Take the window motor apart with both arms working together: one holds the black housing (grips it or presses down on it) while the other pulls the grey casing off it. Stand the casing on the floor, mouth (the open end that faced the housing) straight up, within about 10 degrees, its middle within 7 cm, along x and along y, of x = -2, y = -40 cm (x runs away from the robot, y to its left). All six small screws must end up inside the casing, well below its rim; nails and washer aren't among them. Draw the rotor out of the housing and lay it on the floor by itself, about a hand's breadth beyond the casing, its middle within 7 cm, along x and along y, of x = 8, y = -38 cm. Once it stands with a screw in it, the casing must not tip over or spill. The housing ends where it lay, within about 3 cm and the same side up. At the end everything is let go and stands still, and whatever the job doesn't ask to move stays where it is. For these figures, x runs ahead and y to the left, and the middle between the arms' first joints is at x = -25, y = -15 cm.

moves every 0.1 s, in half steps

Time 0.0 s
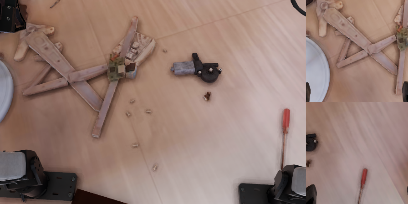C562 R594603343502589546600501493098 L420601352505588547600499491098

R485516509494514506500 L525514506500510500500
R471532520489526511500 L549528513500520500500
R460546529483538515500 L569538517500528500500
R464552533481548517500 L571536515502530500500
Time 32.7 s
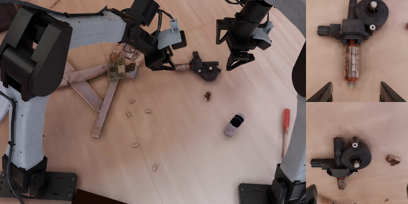C562 R552652371478597496516500401097 L516664374565576507512499401050

R483520513499510508500
R483526511498506506500
R486526501494504504500
R490530495492504505500
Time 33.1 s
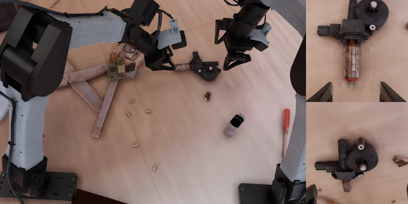C562 R551654373477597498513501401097 L516664374565576507512499401050

R488528495494504504500
R487526493494502504500
R485524493494502504500
R483524493494500504500
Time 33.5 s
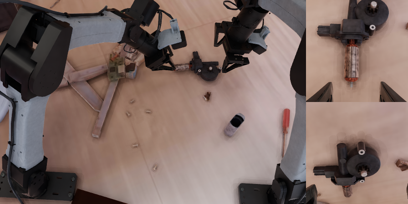C562 R551657374477597498512501401097 L516664374565576507512499401050

R483526493494500504500
R481526491494500504500
R483520491494500504500
R485514491494500504500
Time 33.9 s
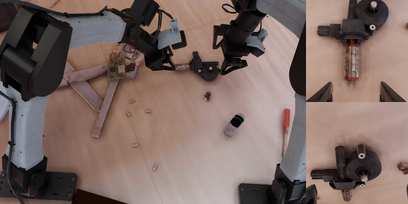C562 R551660373477597498511501401097 L516664374565576507512499401050

R486510495494500504500
R486508495494500504500
R486508495496500504500
R486506495496500504500
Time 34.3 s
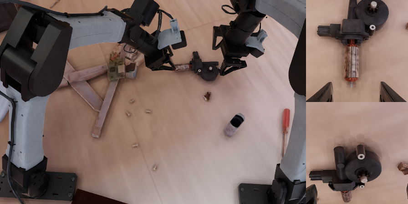C562 R550660373476597497511500401097 L516664374565576507512499401050

R488504495
R492504497
R496504498
hold
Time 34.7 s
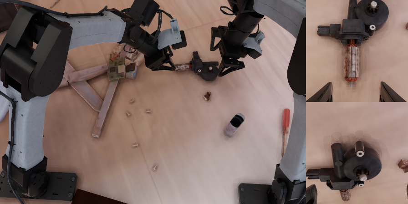C562 R549661373475597496511499401097 L516664374565576507512499401050

hold
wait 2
R496516502 L512514505
R490534503500504500500 L525526510
R488548501498506500500 L533536512498502502500
